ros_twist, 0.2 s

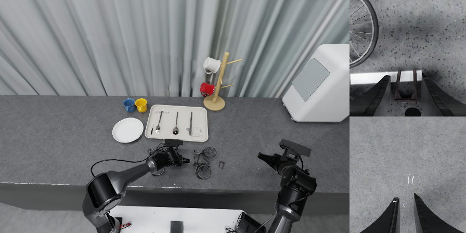R 213 -407 196, 65 -33 -69, -46 -89 0, 14. L 284 20 14, 34 -2 -94, -9 -100 -1, 37. Camera -82 6 804, 65 1 -76, 1 -100 0

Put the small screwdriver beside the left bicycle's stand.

right_twist: {linear: {x: 0.000, y: 0.000, z: 0.000}, angular: {x: 0.00, y: 0.00, z: 0.00}}
right_gripper: {position: 0.014}
left_twist: {linear: {x: -0.001, y: 0.000, z: 0.004}, angular: {x: 0.00, y: 0.00, z: 0.00}}
left_gripper: {position: 0.036}
